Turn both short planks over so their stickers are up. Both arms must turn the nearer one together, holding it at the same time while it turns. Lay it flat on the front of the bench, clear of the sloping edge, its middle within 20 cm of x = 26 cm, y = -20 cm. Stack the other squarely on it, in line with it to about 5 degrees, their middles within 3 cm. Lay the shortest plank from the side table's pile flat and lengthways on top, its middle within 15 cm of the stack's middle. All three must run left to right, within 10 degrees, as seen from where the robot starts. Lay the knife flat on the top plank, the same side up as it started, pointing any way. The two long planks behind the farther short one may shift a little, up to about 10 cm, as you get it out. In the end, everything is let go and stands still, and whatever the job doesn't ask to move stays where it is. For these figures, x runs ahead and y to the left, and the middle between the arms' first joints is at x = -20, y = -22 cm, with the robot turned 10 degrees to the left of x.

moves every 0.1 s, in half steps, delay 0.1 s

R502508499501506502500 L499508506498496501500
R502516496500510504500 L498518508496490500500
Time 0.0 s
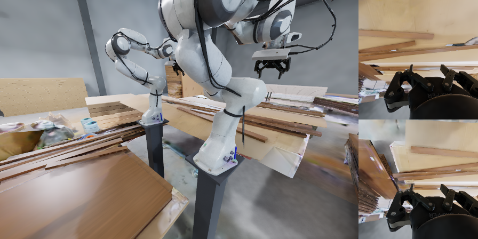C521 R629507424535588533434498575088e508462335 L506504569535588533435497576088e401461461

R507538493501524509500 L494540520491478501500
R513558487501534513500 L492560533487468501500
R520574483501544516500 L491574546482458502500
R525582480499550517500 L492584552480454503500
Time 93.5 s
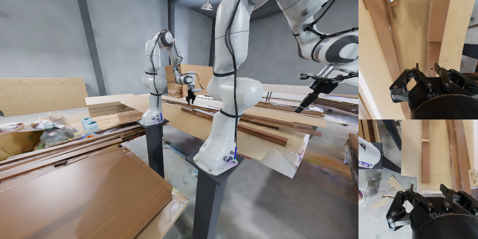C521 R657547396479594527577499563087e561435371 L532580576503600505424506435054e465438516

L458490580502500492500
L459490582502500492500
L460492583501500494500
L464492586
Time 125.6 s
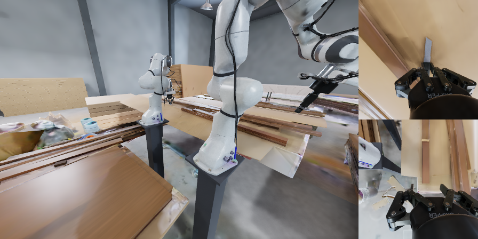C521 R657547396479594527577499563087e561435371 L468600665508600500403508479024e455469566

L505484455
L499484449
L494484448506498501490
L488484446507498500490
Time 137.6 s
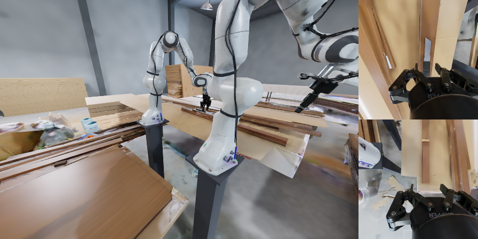C521 R657547396479594527577499563087e561435371 L565585523500600500422500438060e479442515

L494502499
L494502499
L494502499
L494502499
L496502498
L497490499
L500480500
L500454500
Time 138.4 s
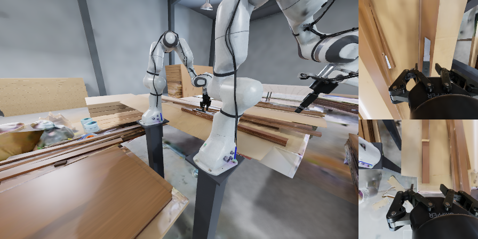C521 R657547396479594527577499563087e561435371 L565585523500600500422500438060e477441514

L496430498
L494404494
L491386494
L487368490500504500510
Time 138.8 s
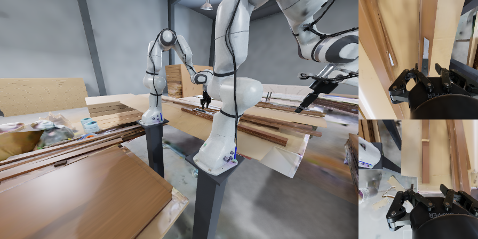C521 R657547396479594527577499563087e561435371 L564575523500600500423500437060e471439508

L482356485500504500510
L477352481497504499516
L475350478497504499507
L482378478497504499509
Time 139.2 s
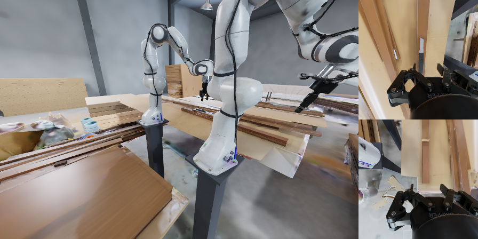C521 R657547396479594527577499563087e561435371 L561554522499600502423500437077e459435496

L488406481
L498446482493504500500
L505476485490504499500
L510492487488504500500
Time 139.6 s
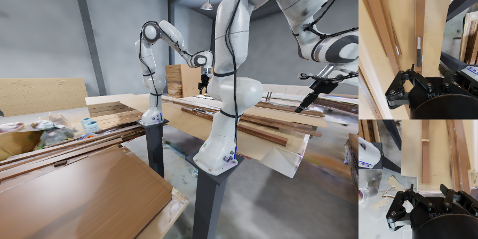C521 R657547396479594527577499563087e561435371 L558543521500600505423503437079e450435488

L513496487488504500500
L513496487488504500500
L513496487490504499500
L513496490491504501500
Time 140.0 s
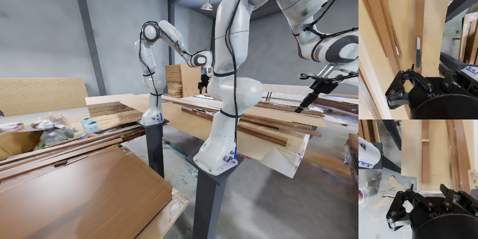C521 R657547396479594527577499563087e561435371 L558543521500600502422502437079e450435488

L512498493494502501500
L510500494
L510504496
L508506498
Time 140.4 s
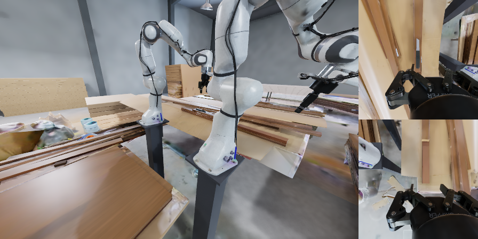C521 R657547396479594527577499563087e561435371 L559542520500600500422500438079e451435489

L504506500
hold
hold
hold
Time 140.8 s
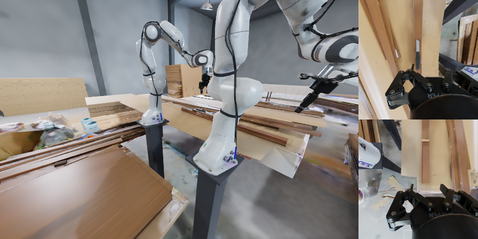C521 R657547396479594527577499563087e561435371 L559543520499600499422499438079e452435490

hold
hold
hold
hold
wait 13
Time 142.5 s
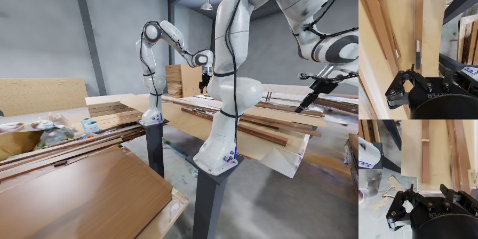C521 R657547396479594527577499563087e561435371 L560542520499600499422499438079e452435490

done
